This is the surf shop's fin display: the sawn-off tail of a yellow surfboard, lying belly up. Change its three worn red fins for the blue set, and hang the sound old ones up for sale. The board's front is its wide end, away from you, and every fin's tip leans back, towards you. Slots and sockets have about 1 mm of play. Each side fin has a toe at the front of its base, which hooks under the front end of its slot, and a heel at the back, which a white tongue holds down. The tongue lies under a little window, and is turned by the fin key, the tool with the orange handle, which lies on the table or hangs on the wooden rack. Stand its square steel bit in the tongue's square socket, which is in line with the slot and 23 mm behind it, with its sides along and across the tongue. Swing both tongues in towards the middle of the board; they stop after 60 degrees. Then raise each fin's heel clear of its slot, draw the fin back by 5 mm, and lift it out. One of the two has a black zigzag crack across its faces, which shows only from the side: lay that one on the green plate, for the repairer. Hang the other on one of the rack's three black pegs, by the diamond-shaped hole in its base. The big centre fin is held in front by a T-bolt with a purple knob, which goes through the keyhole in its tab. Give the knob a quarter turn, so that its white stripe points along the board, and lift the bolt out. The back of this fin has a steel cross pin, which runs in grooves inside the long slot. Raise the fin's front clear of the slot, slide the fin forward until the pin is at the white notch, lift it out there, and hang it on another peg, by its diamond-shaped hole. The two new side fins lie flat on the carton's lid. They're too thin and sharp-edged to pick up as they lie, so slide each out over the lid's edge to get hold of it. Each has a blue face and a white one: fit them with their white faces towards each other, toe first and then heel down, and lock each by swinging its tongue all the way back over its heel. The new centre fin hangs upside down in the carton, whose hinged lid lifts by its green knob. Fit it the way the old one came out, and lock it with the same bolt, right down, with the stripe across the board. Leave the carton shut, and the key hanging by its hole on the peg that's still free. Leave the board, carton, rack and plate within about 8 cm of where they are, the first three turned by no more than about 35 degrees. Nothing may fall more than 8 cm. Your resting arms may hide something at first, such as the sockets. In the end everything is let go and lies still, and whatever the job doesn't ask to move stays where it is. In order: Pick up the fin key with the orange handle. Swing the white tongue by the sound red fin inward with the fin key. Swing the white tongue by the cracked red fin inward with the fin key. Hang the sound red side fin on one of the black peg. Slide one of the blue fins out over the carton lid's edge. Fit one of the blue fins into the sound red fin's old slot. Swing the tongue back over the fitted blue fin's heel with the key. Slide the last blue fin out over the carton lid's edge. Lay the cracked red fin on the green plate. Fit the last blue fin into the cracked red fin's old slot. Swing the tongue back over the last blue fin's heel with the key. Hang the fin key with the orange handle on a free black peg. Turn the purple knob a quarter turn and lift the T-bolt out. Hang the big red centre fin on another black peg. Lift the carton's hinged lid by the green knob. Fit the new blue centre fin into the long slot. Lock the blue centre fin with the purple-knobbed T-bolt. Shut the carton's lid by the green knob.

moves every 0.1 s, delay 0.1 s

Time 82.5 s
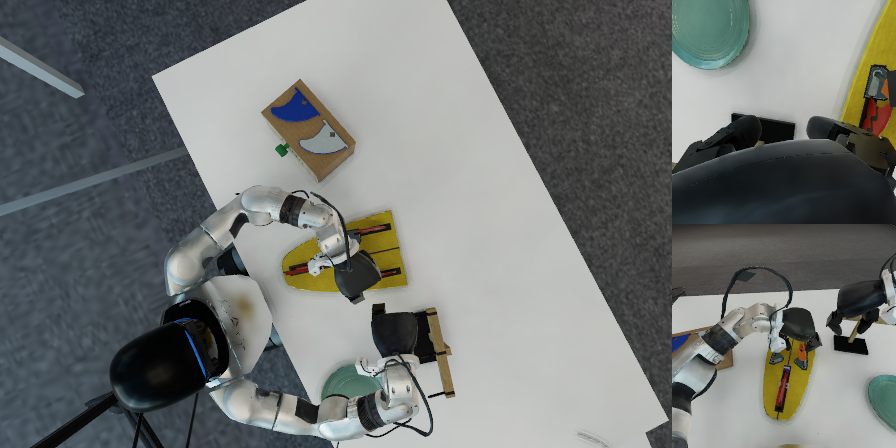C588 R528715202495597475470522593036e502696164 L509727231491600496527499404040e461704268

L492495509
L492495511
L493495508
L494496506
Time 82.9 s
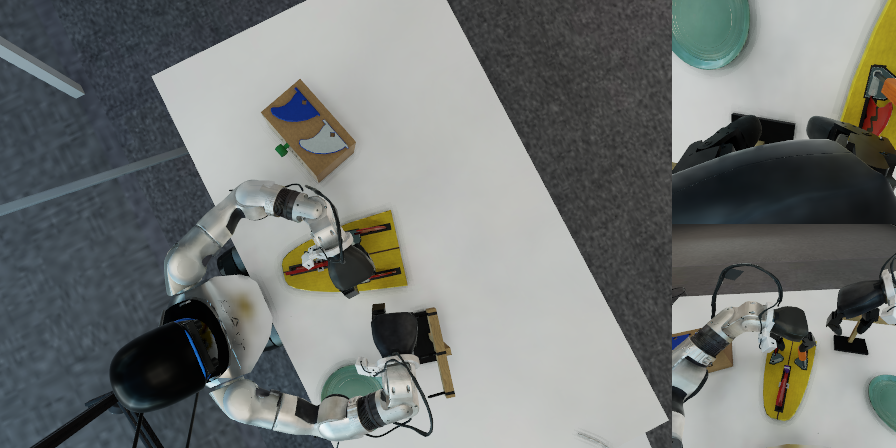C588 R528715202495597475470522593036e502696164 L506725234491600496527499404040e458704270

L494497506
L495497507
L495497507
L496497506
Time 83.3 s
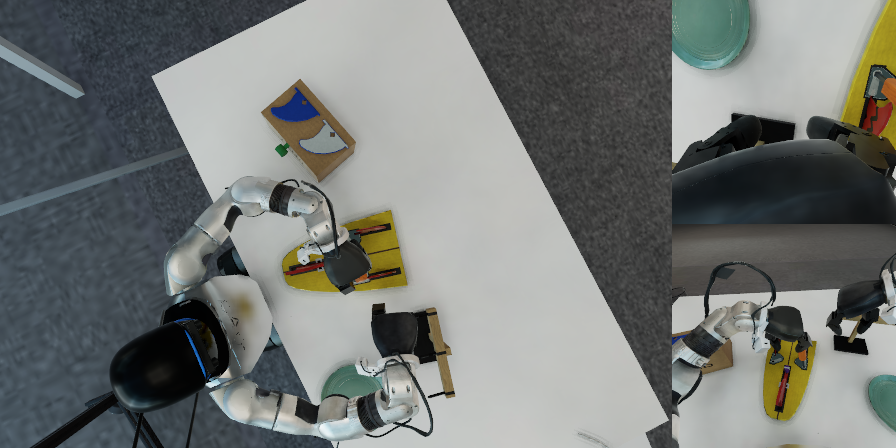C588 R528715202495597475470522593036e502696164 L504724236491600496526499404040e456704272

L497498503
hold
hold
hold
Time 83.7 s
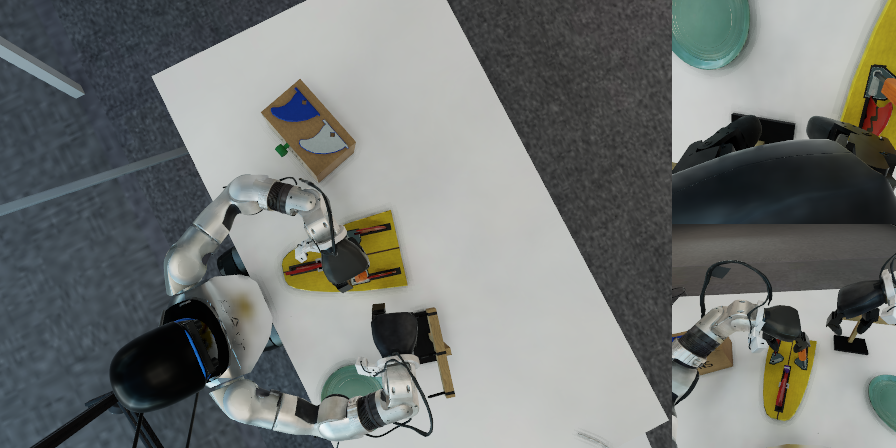C588 R528715202495597475470522593036e502696164 L503723237491600496526498403040e456704272

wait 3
L512507496496499500500
L520512491493498499500
L524515491493498499500
L516509495497499499500
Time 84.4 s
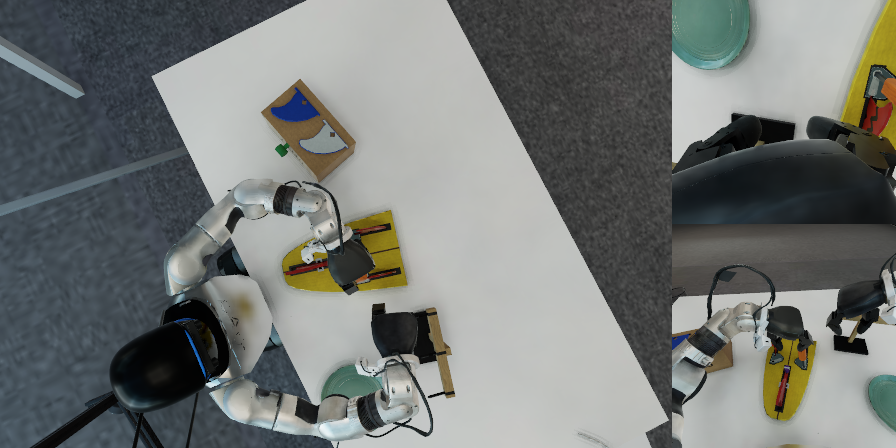C588 R528715202495597475470522593036e502696164 L507726234491599489527492404040e458705270

L514507496498499499500
L512506496498499499500
L512507494497500499500
L511506496
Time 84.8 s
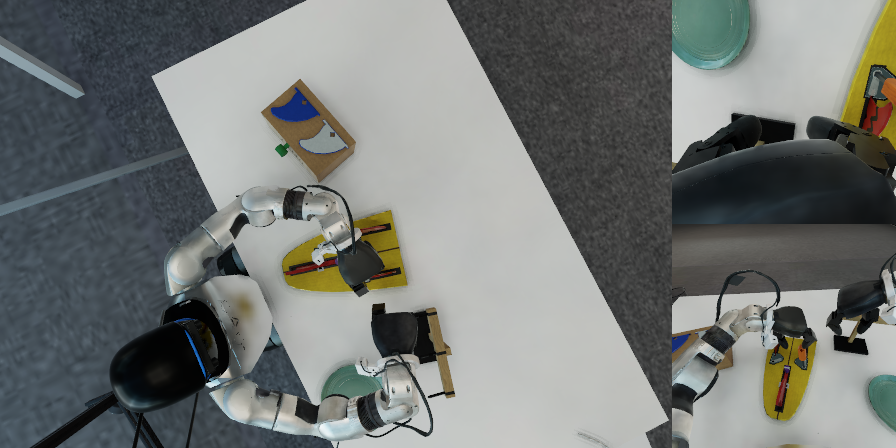C588 R528715202495597475470522593036e502696164 L512728233492598484530487405040e461706267

L509505496499500499500
L507504496499500499500
L507504496
L507504495499501499500
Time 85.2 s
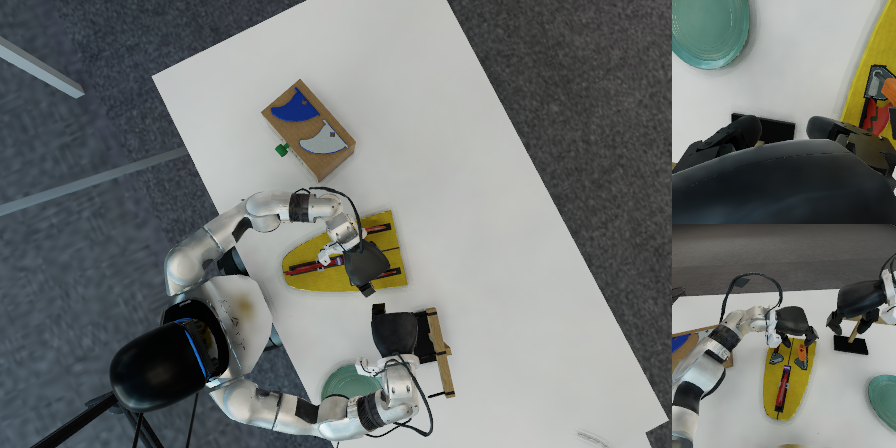C588 R528715202495597475470522593036e502696164 L516730232493598480532483407040e464705264

L506504496
L503503498
L501502499
hold
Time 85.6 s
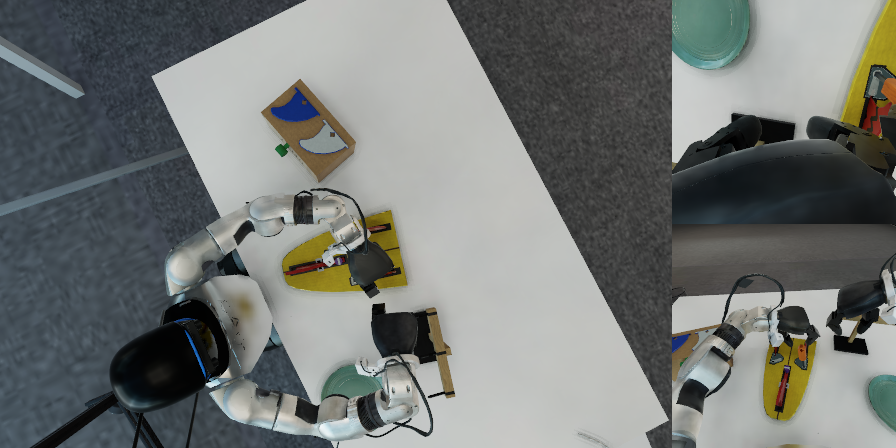C588 R528715202495597475470522593036e502696164 L518731231493597478532481407040e465705262

L500500497
L499500497
L499500497
L499500498
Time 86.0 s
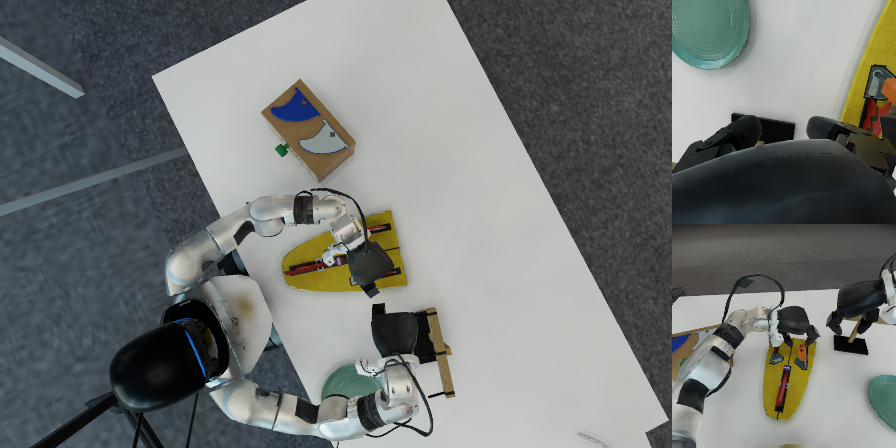C588 R528715202495597475470522593036e502696164 L518731231493597478532481407040e465705262

hold
hold
hold
hold
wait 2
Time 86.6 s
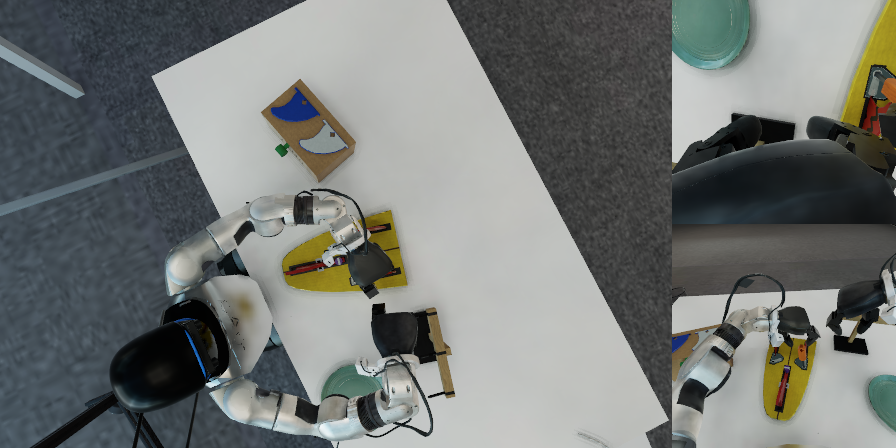C588 R528715202495597475470522593036e502696164 L517731231493597479531482407040e465705262

hold
hold
L500504498
L500509497
L499512497
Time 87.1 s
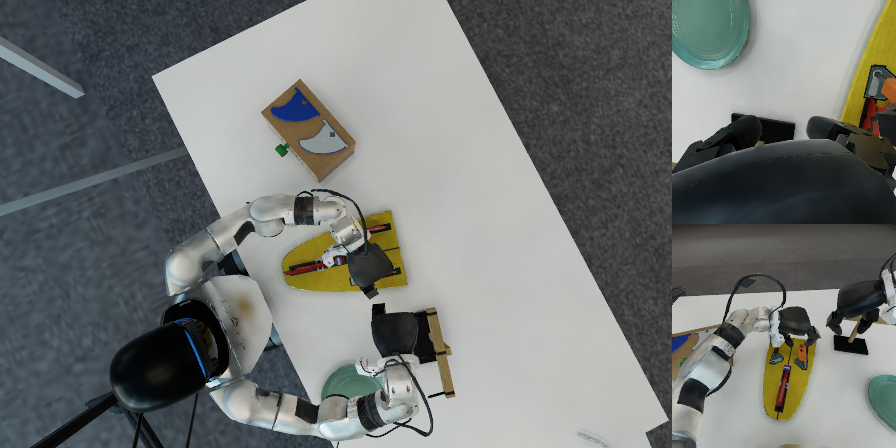C588 R528715202495597475470522593036e502696164 L517731231494598479530482406040e466705262

L498515498
L499511499
L499509498
L499509498
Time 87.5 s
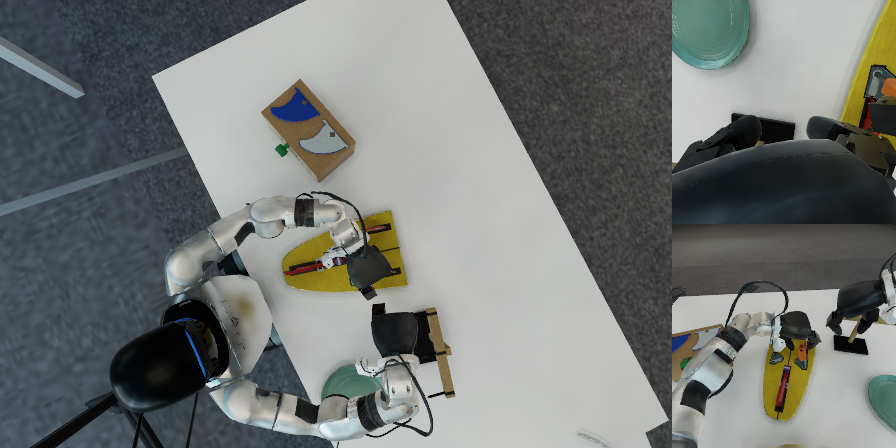C588 R528715202495597475470522593036e502696164 L517735230494598480529482406040e465706261

L499510499
L499510498
L499510499
L499511499
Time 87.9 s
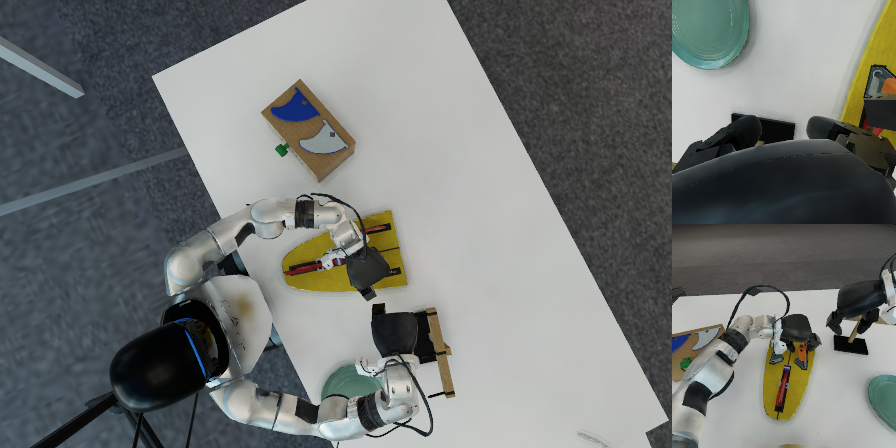C588 R528715202495597475470522593035e502696164 L517737229494598480529482406040e465707261

L499508499
L499506500
L499504500
L499503500499499501460
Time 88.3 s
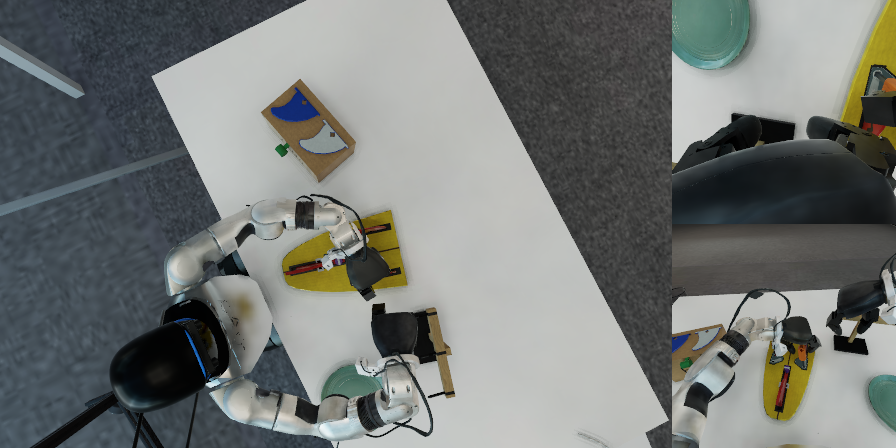C588 R528715202495597475470522593035e502696164 L517739229494598480529483406040e465708260

L499503500499499501460
L499502500499500501470
L499502500499500501481
L499502500499500501481
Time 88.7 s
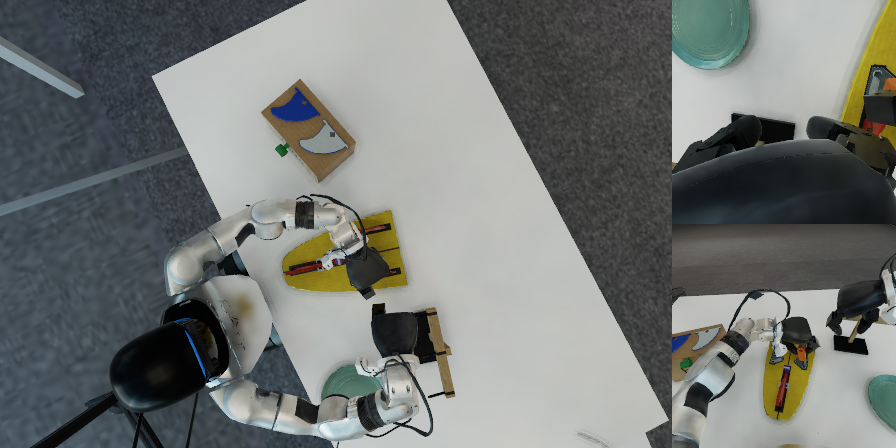C588 R528715202495597475470522593035e502696164 L517739229493598479530482406023e465708260

L499502499500500500481
hold
hold
L499502500
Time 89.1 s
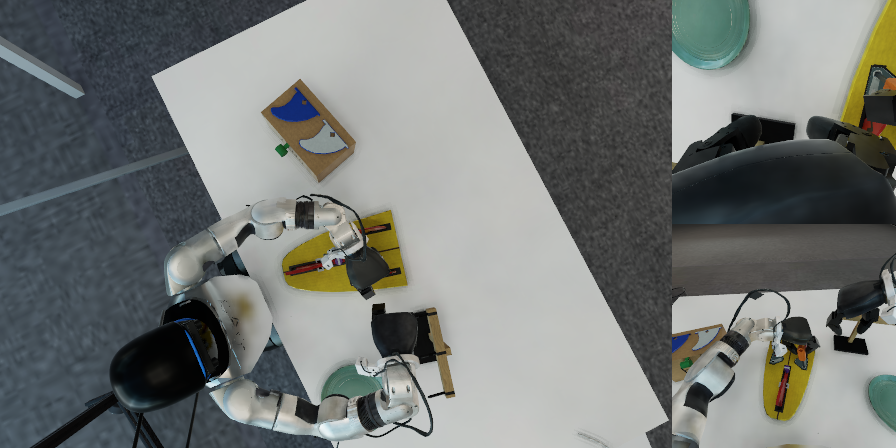C588 R528715202495597475470522593035e502696164 L517739229494598480529482406023e465708260

L499502500
L499502500
hold
hold
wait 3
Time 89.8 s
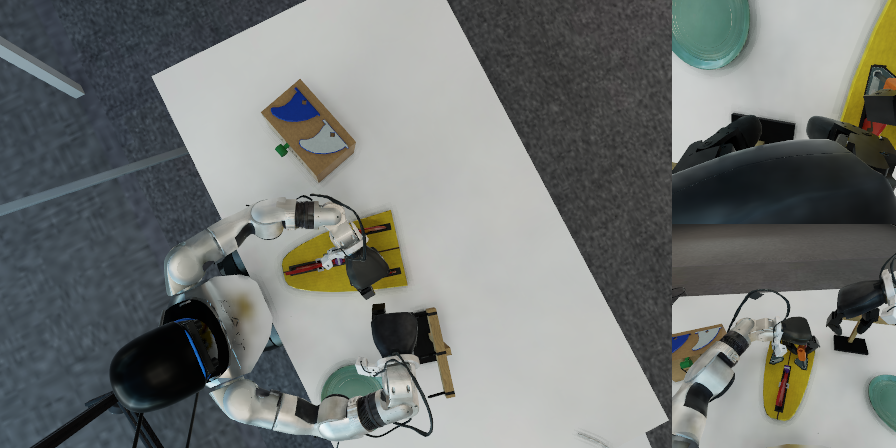C588 R528715202495597475470522593035e502696164 L517739229494598479530482406023e464709261

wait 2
L498500497505492499490
L496498494511485497490
L494496491514480495490
L494496491516479495490
L494497491515479493490
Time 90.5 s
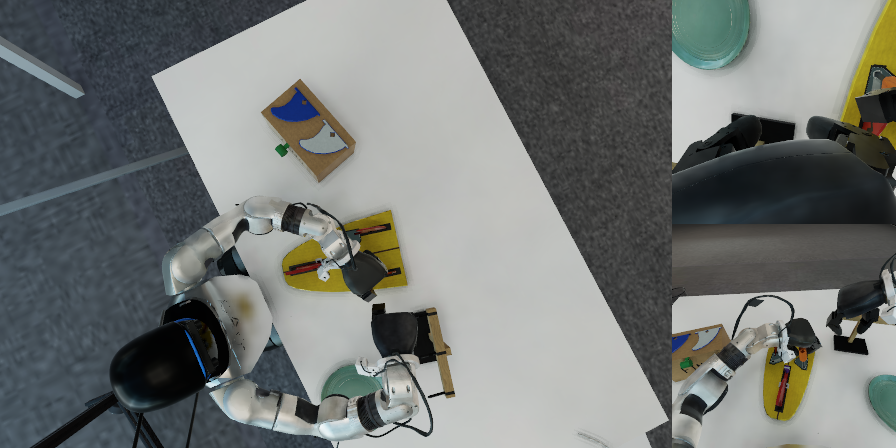C588 R528715202495597475470522593035e502696164 L516739228499599487544488411023e460715263

L493498491515479493490
L495498494510478495490
L498499498505478498490
L500500501502478499490
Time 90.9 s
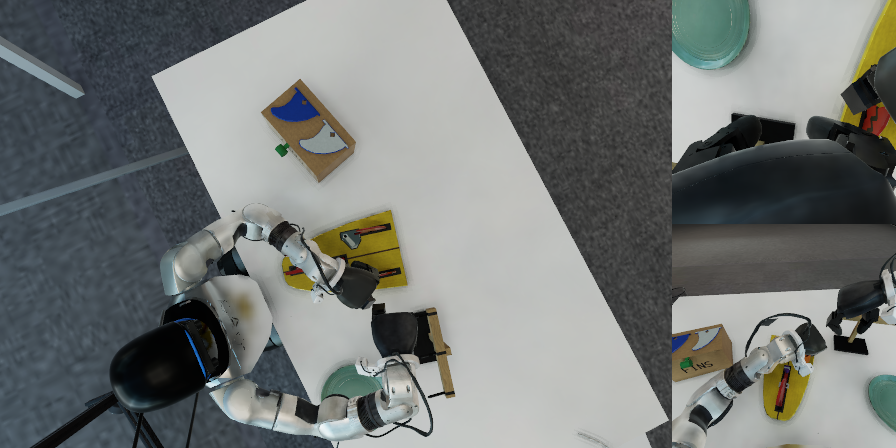C588 R528715202495597475470522593035e502696164 L514739224506600504566499425023e457722260

L500500502501478499490
L500500502501478499490
L500500502502478499490
L500500502502478499490
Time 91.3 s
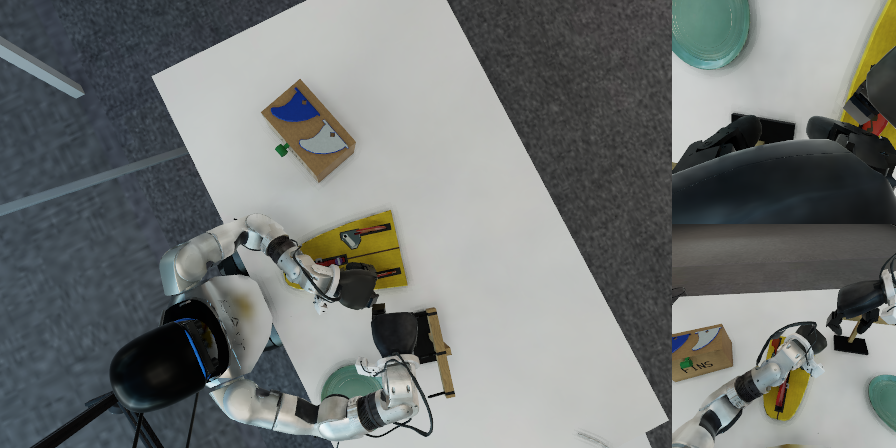C588 R528715202495597475470522593035e502696164 L514739224505600506583499445023e457726254

L499500502502477499490
L499500502501477499490
L499500503501477499490
L500500503502477499490
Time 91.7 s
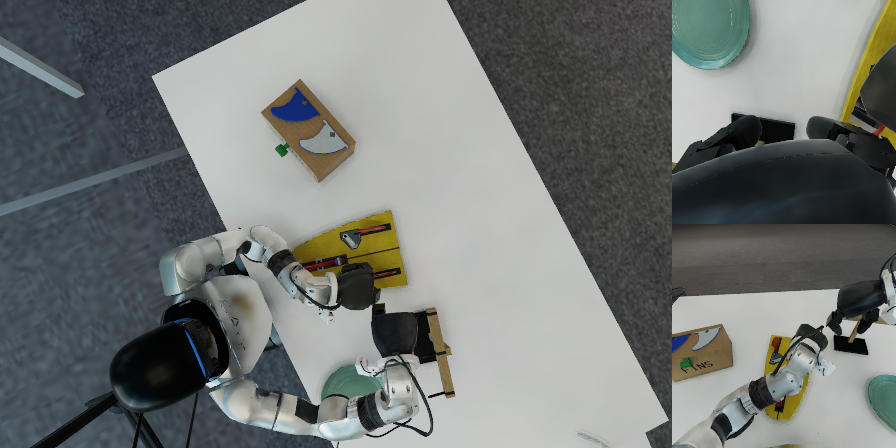C588 R528715202495597475470522593035e502696164 L514739225503600507595500468023e458727247

L499500502502477499490
L499500502502485499490e508493493
L500500502502493499490e506494500
hold
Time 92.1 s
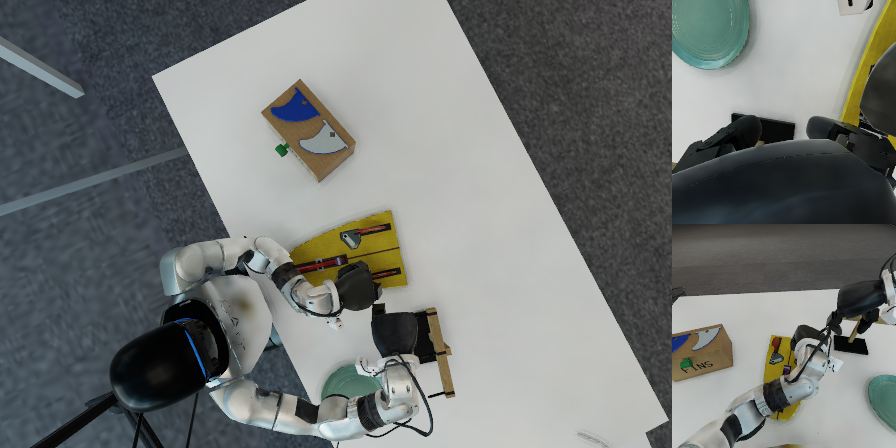C588 R528715202495597475470522593035e502696164 L513739225501600508600500490023e460727242

hold
hold
hold
L500500501502506500490
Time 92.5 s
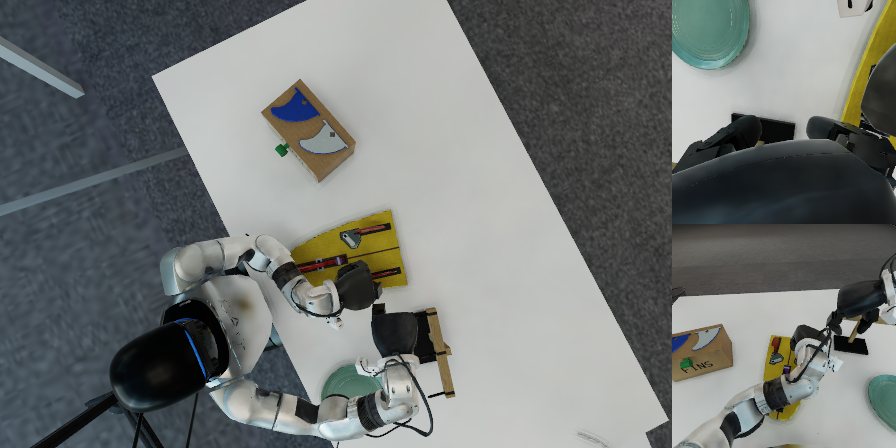C588 R528715202495597475470522593035e502696164 L513739225501600508600500491023e461726243

L500500501501512500490
L500499500501517500490
L500499499500517500490
L500500499500511500527
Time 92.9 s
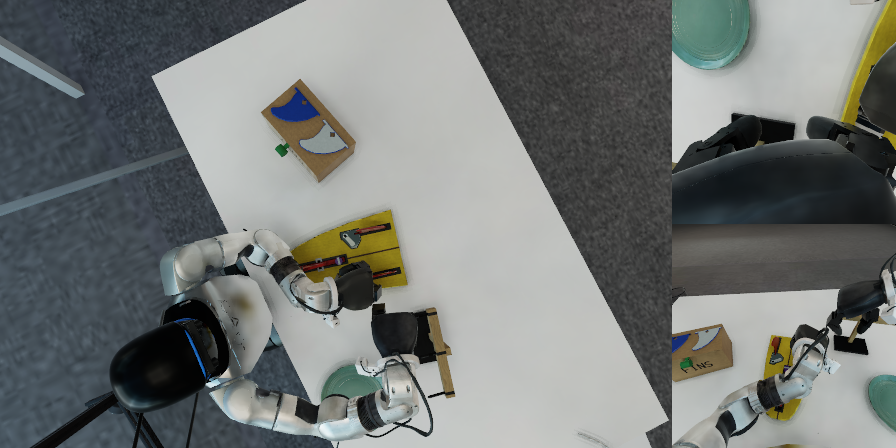C588 R528715202495597475470522593035e502696164 L514739225502600509597500477023e460726246

L499500499500505500527
L499500500500501500522
L501497500500501498514
L501497500500501498510
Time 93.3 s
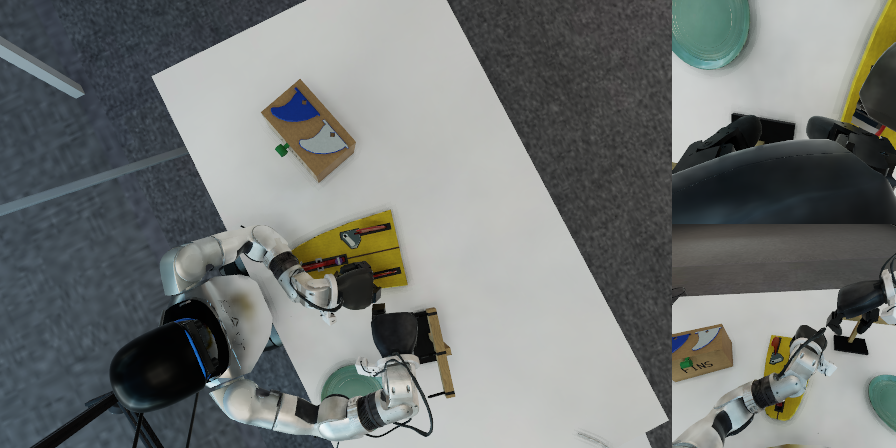C588 R528715202495597475470522593035e502696164 L513740225501600509596501471035e459726248

L501497500500500498508
L501496500500500498507
L501496500500500498506
L501496500500500498505
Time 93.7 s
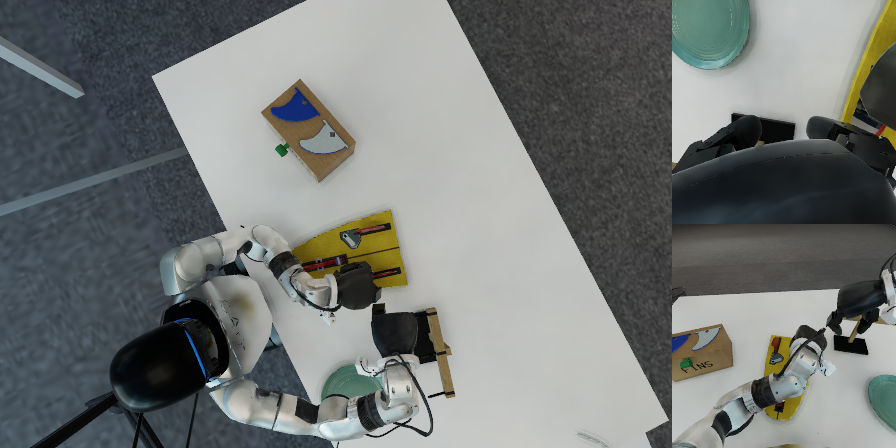C588 R528715202495597475470522593035e502696164 L513740225502600509596501471039e459726248

L501496500500500498505
L501496500500500498505
L501497500500500499505
L501498501500500499505
L501499501500500499505
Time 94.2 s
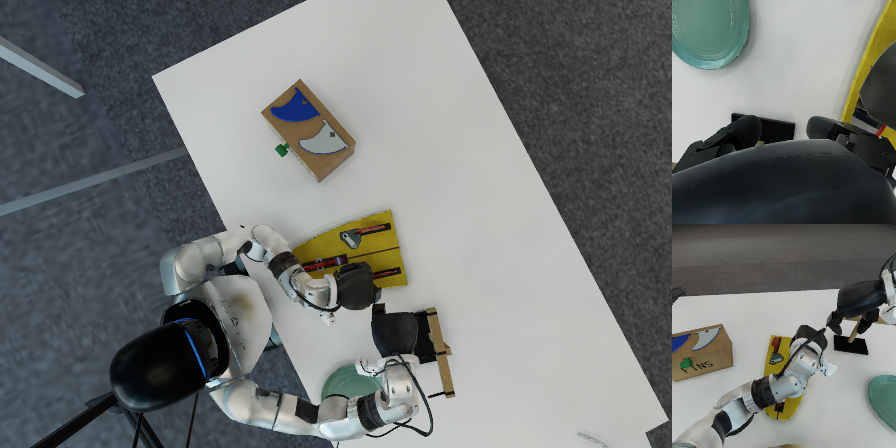C588 R528715202495597475470522593035e502696164 L513739225503600509596500470039e459726248

L501498501500500499505
L501499500500500499505
L501499500500500500505
L501499501500500500505
L501495501500501500505
L501490501500503500505
L500487501500505500505
L499486500499506500505
L498485501499508500500
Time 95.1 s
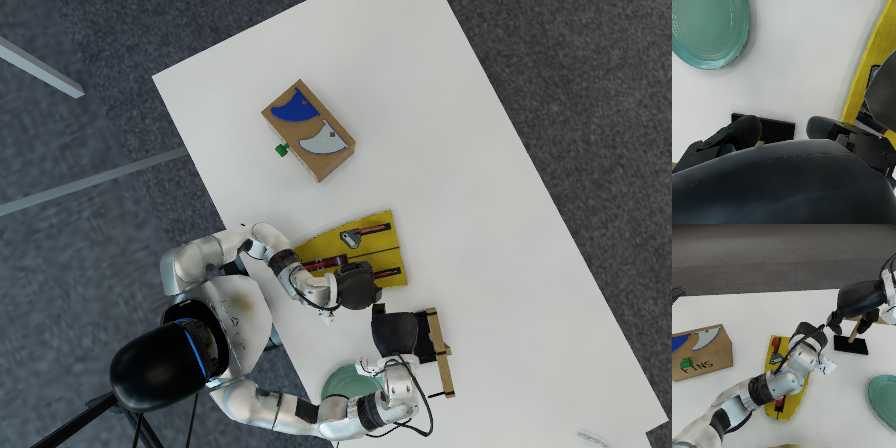C588 R528715202495597475470522593035e502696164 L513736226503600509594500467040e460725250

L497484502499510500500
L494484505500511500500
L491484508499511500500
L486482515499509500500
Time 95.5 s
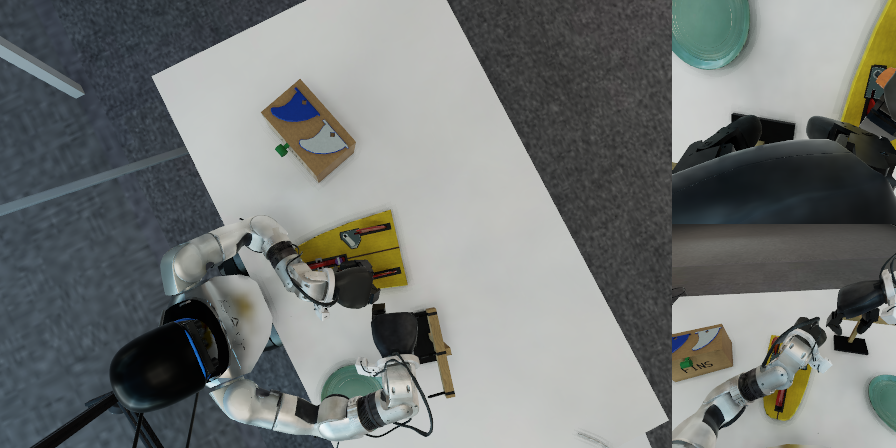C588 R528715202495597475470522593035e502696164 L512732227504600509590500457040e459723255

L482481522499506500500
L479484528498500498496
L479487531497495496500
L481488530496492495500
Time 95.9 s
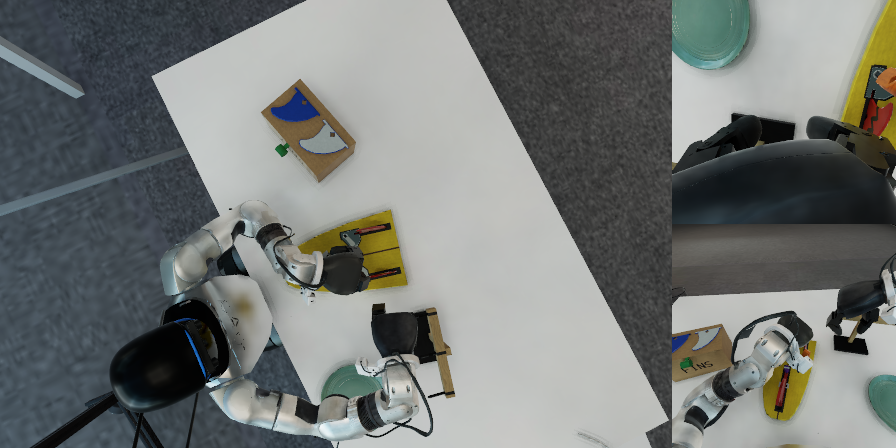C588 R528715202495597475470522593035e502696164 L505727236505599509589500454040e454722263

R497500512502500496500 L482488531496490495487
R494500524505500491500 L481489533496488495488
R492500533507500488500 L481489535496487494491
R492502535507501487500 L481488535496487493485
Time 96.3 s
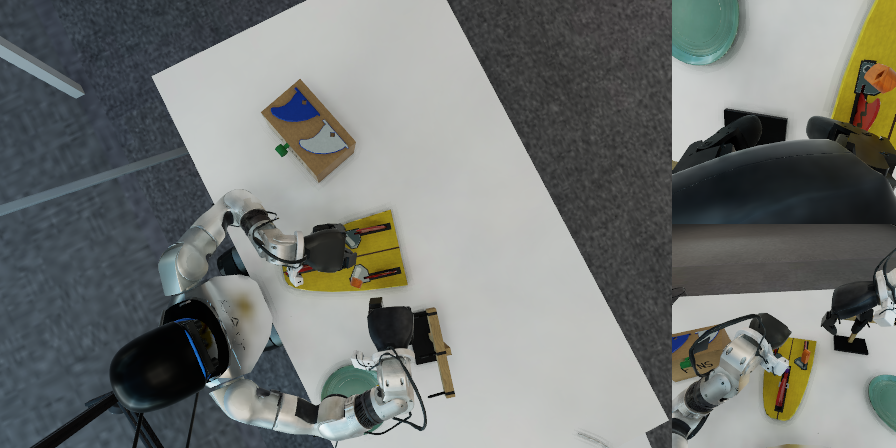C588 R526715207501598478471521593035e502697164 L498724247509599507594494466031e445723269

R492504536508501487500 L481488535496487493487
R493505535508501487500 L481488536497487493490
R493507535508501487500 L481488536497487493488
R494509534508502487500 L481488536497487493490
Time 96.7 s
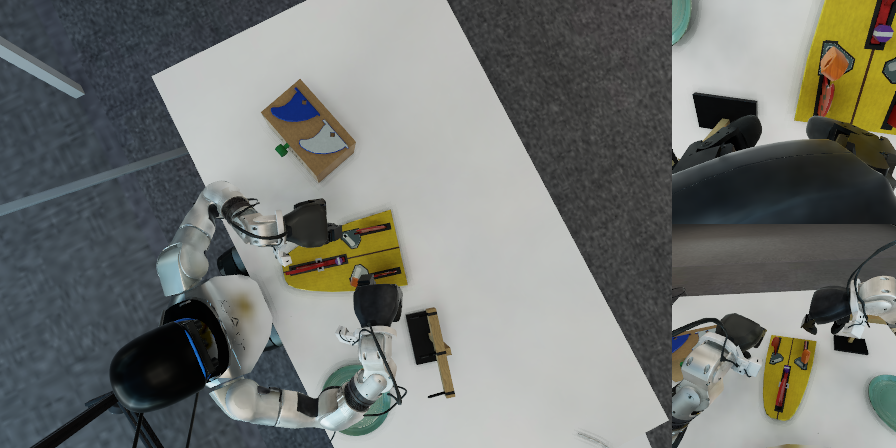C588 R523717219515598487473517595035e502703166 L491721260515599506597487481016e435723273

R494510534509502487500 L481488536496487493494e471501502
R494512534509502486500 L481488537496486493493e473501500
R494515534508501486500 L481488538497486493500
R494517533507501486500 L481488538498487493500
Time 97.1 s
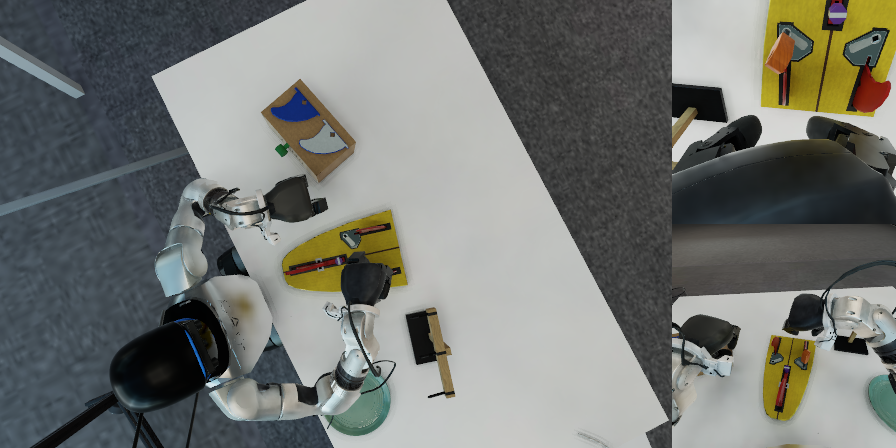C588 R519721232528596497475510596035e500710171 L484718272521598504598479498001e424723274

R494519532507502486500 L480488538498487493500
R494520532507502487500 L480489538498486494500
R494519529507501487500 L482489536498487494500
R497513520505501490500 L487492526499491496500
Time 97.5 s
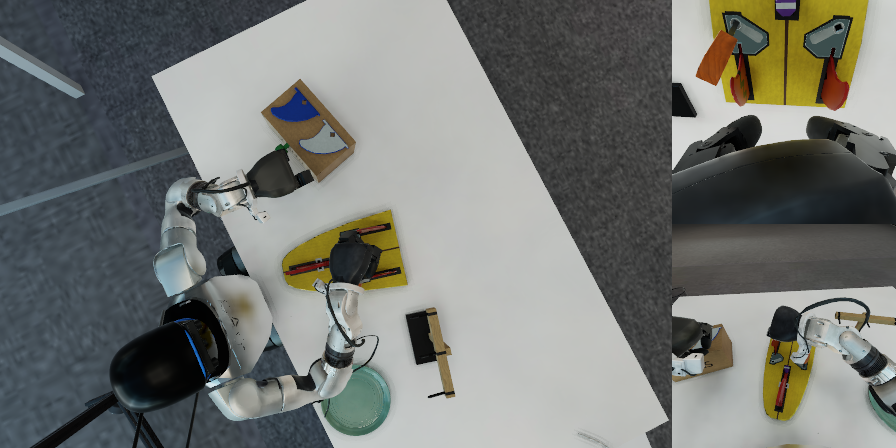C588 R516728243541591505476505597035e497717177 L477715284527596505595473514000e416722273

R499513516503501492500 L493495515499495498500
R498513515503501494500 L497498507
R497514514503501494500 L498499504
R498511511503501495500 L498499503
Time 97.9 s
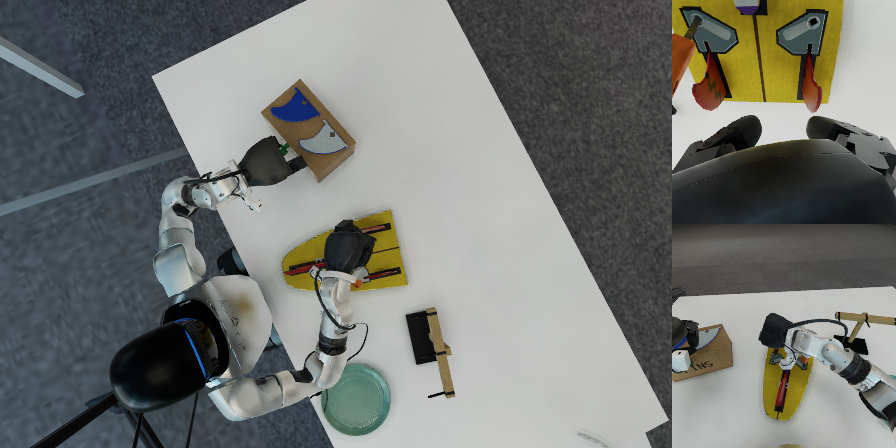C588 R515732249549587509477503597035e495720180 L475713288530595506593470520000e414721273

R498509509502501495500 L499500502e502503499
R498507508502500496500 L499500502e502503498
R498507508502500497500 L499500502
R498507507502500497500 L498500504
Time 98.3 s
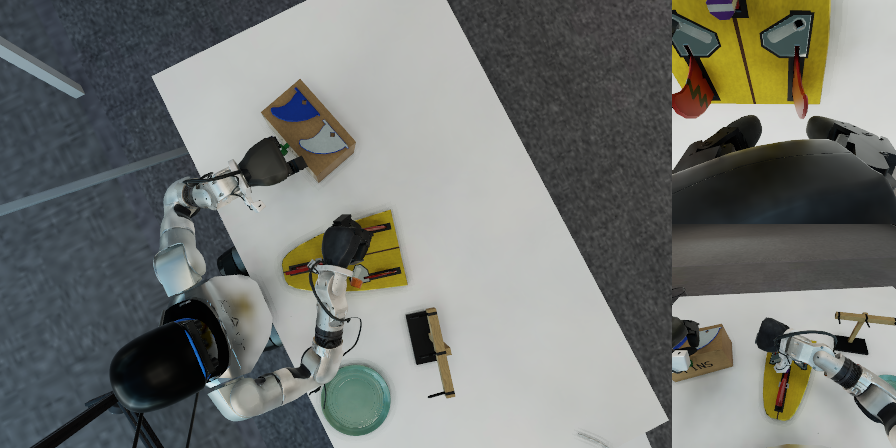C588 R515735252553584511478501597035e493722182 L475713288530595505593470519000e414722273

R497507507502500497500 L498500503
R497506506 L499500503
R497503504 L499500503
R498502502 L499500503
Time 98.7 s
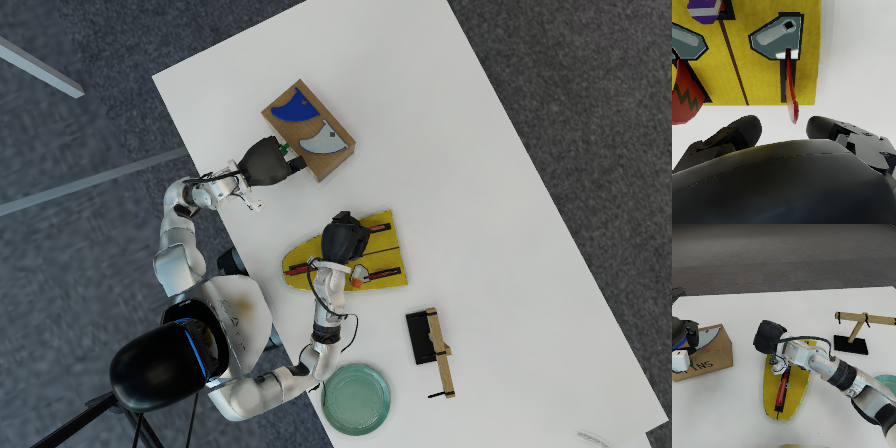C588 R515737254555582512478500598035e492723183 L475713288530595506593470519000e415722273

R498501501 L499500503
R498501501 L499500503
R498501501 L499500502
R498501501 L499500502
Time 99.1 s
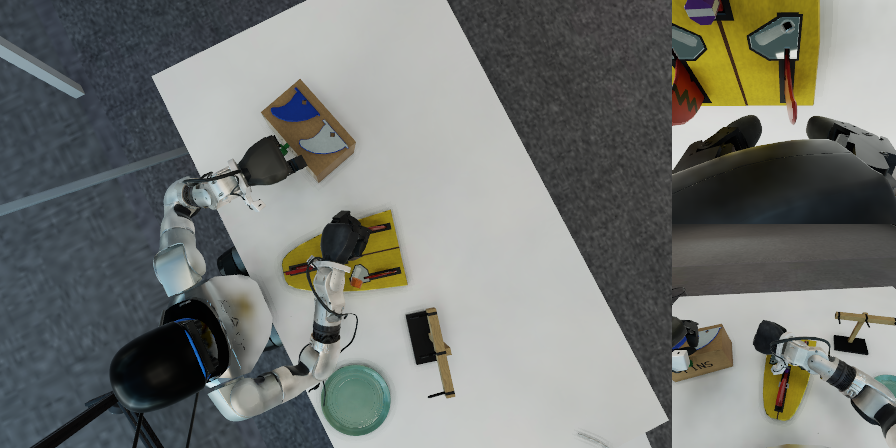C588 R515737254555582512478500598035e492723184 L475713289529595506593470520000e415722273

R498501501
R498501501
hold
hold
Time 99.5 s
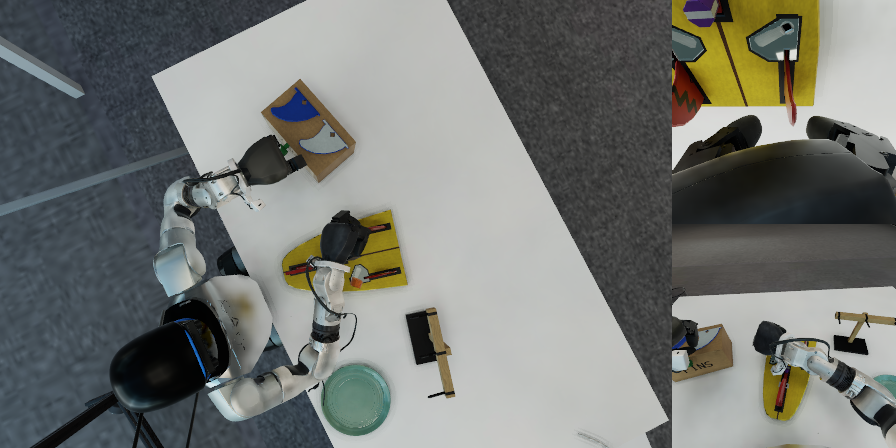C588 R514737254556582512478500598035e492723184 L475713289529595506593470520000e414722273

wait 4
R504505501
R508511502
R508511501
R508512501
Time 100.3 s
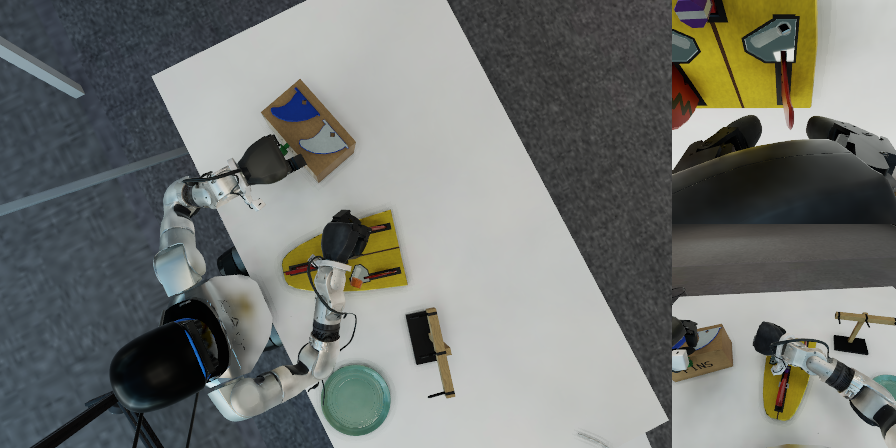C588 R515739255556582513477499597035e492724184 L474713289529595506593470520000e414722273

R507511501
R508512501
R506508500
R505507500
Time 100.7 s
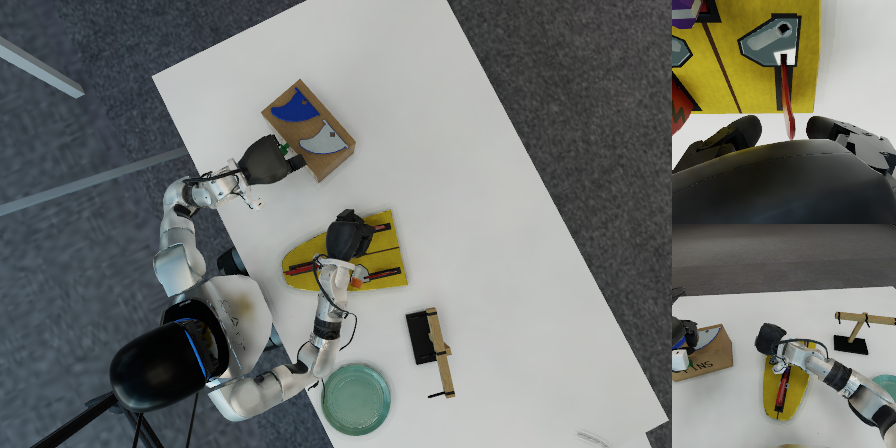C588 R518742256556582513477499597035e491724185 L474713289529595506593470520000e414722273

R505507500
R506508500
R506508500
R506508500
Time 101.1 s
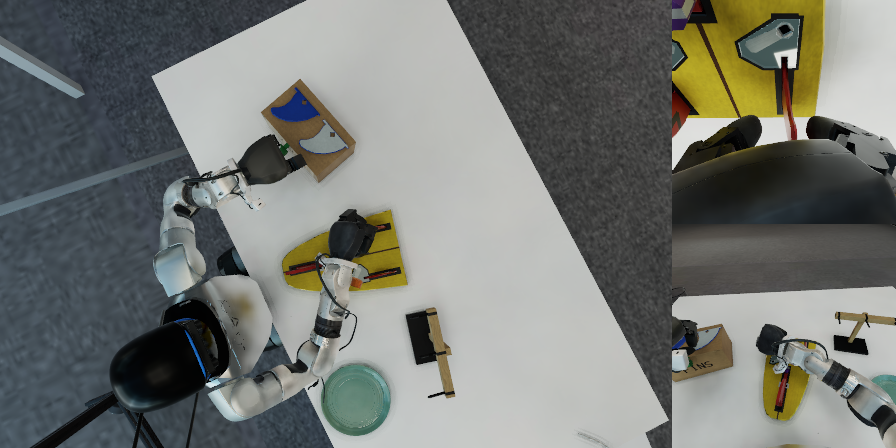C588 R519745256556582513478499597035e491724185 L474713289529595506593470520000e414722273

R504505500
R503502500
R501500500500500500467
R501500500499500500467
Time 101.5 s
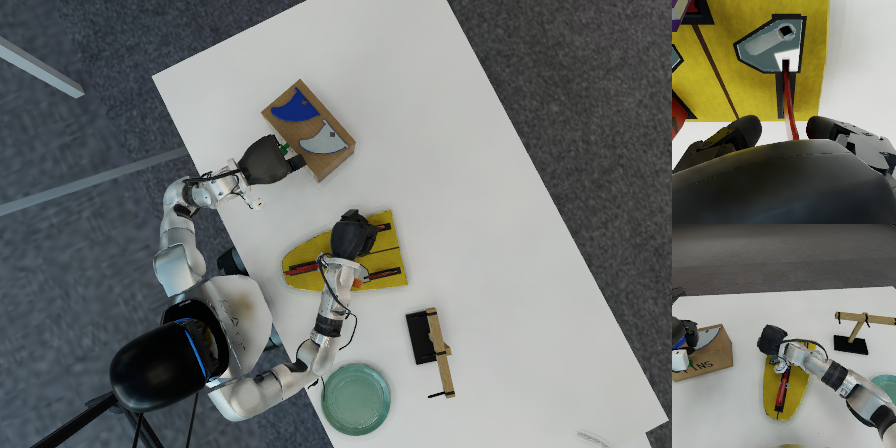C588 R520746256555582513478500598030e491724185 L474713289529595506593470520000e414722273

R501499500500500499478
R501500500499500499494
hold
hold
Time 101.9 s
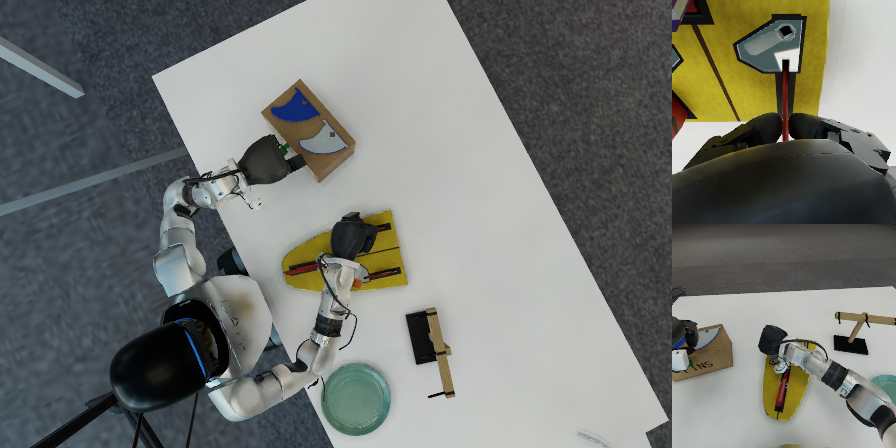C588 R520746256556582513478500597003e491724186 L474713289529595506593470520000e414722273

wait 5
R503498500499500504500
R505496500498500508500
R507495500499501512500
R507494500499501512500
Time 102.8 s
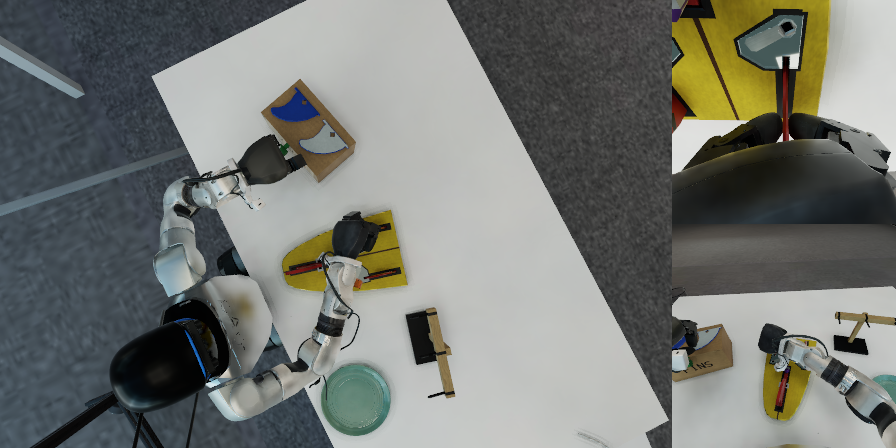C588 R521746256553584511477501597002e492722187 L474713289529595506593470520000e414722273

R508494500499501512500
R507495500499501512500
R502496499500501509500
R498497498501501506500
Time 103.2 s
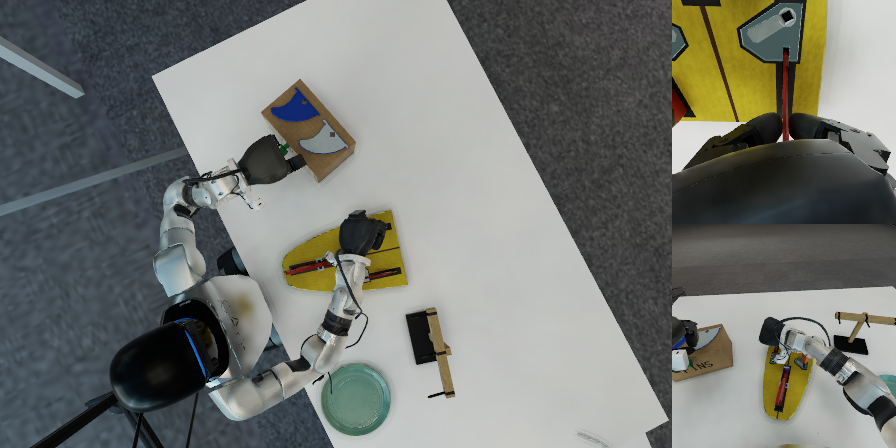C588 R522744257542590509477501597002e494719189 L474713289529595506593470520000e414722273

R496495498501501503500
R495492499
R497488499
R498486499
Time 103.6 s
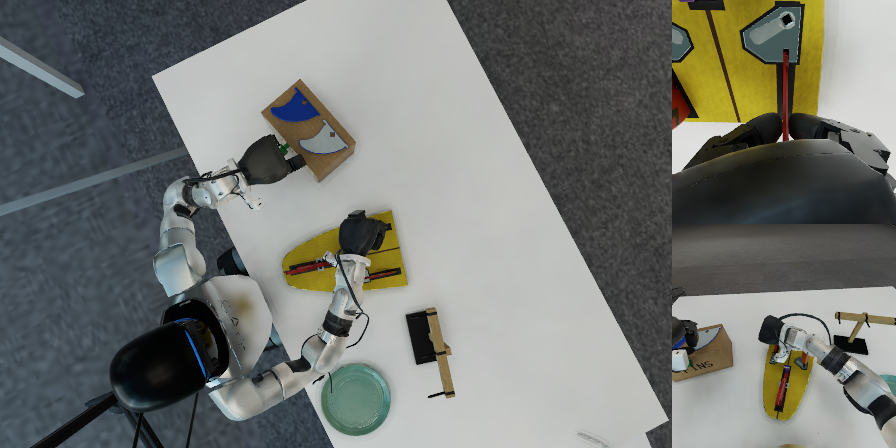C588 R521743256540591508477502597002e494718189 L474713289529595506593470520000e414722273

R498481499
R499476500
R498470495504499501500
R497467491507499501500
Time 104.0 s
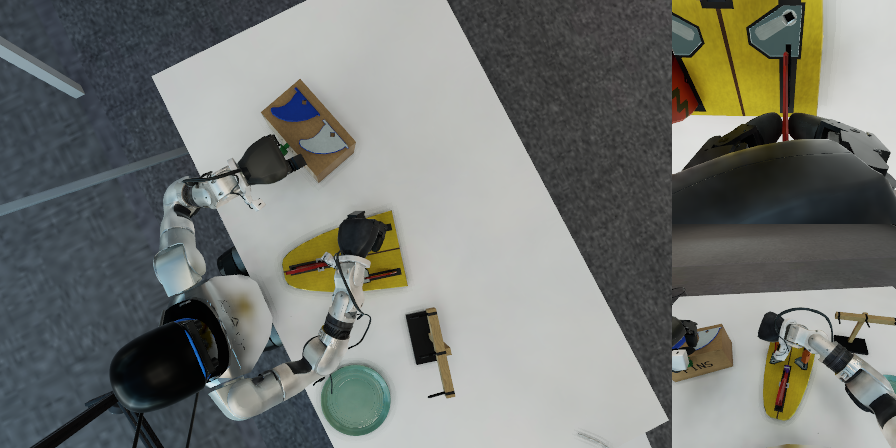C588 R521738255539592507478502598002e495717187 L474713289529595506593470520000e414722273

R495468479511498501500
R491472472515497501500
R490475465516497501500
R491479479513497501500
